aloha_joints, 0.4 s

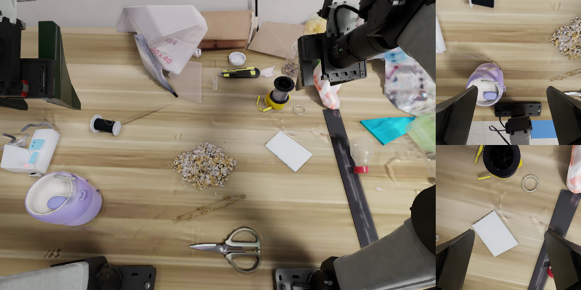R joints -3 104 99 -53 -9 -12, 435 -240 194, 55 12 -83, 20 -98 -1, 87. L joints 10 86 110 -88 6 9, 273 274 301, 46 -3 -89, 0 -100 3, 87. Camera 56 -3 554, 48 0 -88, 1 -100 0
[0.183, 1.494, 1.914, -1.530, 0.108, 0.158, 1.00, -0.055, 1.807, 1.734, -0.917, -0.150, -0.201, 1.00]

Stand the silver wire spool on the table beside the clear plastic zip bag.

[0.183, 1.494, 1.914, -1.530, 0.108, 0.158, 1.00, -0.019, 1.972, 1.820, -0.771, -0.205, -0.258, 1.00]
